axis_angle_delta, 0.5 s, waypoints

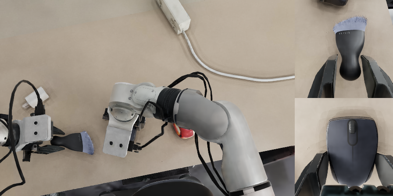R 258 61 22, -4 2 -100, 32 95 0, 54. L 228 207 54, -6 -69 -73, -100 6 3, 28. Camera 73 33 934, 25 -3 -97, -11 -99 0

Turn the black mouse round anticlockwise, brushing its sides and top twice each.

right position: -0.2 -0.3 -0.4; rotation: 0.00 0.01 1.00 23.3; gripper: 4.3
left position: 0.0 0.0 0.0; rotation: -0.40 -0.32 -0.86 0.1; gripper: 0.0
